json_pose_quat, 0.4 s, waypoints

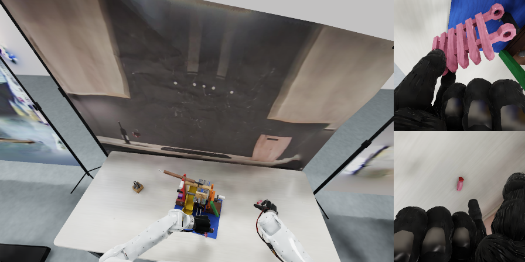R 444 -415 132, 58 55 -60, -36 84 42, 49, tips -15 -111 187, -16 -175 187, -4 -125 121, 9 -127 111, 20 -126 101. L 285 -89 101, -43 -25 -87, 54 -84 -2, 8, tips 9 130 181, 2 158 179, 1 125 124, 13 124 111, 23 124 101. Camera -57 -39 1274, 71 3 -71, 5 -100 1
{"right": {"position": [0.444, -0.415, 0.132], "rotation": [0.356, -0.093, 0.890, 0.271], "gripper": 0.049, "thumb": [-0.015, -0.111, 0.187], "index": [-0.016, -0.175, 0.187], "middle": [-0.004, -0.125, 0.121], "ring": [0.009, -0.127, 0.111], "little": [0.020, -0.126, 0.101]}, "left": {"position": [0.285, -0.089, 0.101], "rotation": [0.061, 0.927, 0.272, -0.250], "gripper": 0.008, "thumb": [0.009, 0.130, 0.181], "index": [0.002, 0.158, 0.179], "middle": [0.001, 0.125, 0.124], "ring": [0.013, 0.124, 0.111], "little": [0.023, 0.124, 0.101]}}

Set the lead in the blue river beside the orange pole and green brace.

{"right": {"position": [0.468, -0.445, 0.092], "rotation": [0.348, -0.164, 0.902, 0.197], "gripper": 0.052, "index": [-0.016, -0.175, 0.186], "little": [0.020, -0.126, 0.100]}, "left": {"position": [0.281, -0.121, 0.086], "rotation": [0.044, 0.941, 0.221, -0.254], "gripper": 0.000, "thumb": [0.009, 0.130, 0.180]}}
